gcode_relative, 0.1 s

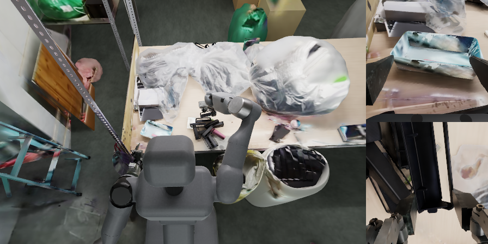R 635 -256 92, 27 -15 -95, 96 12 26, 43. L 362 219 135, 95 -16 -27, -16 -99 1, 88. Camera -177 -49 1339, 51 2 -86, 0 -100 -2

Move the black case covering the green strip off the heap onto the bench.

T1 G91 G1 X0.4 Y-2.6 Z0.1 A0.0 B0.0 C-0.2 S0.0
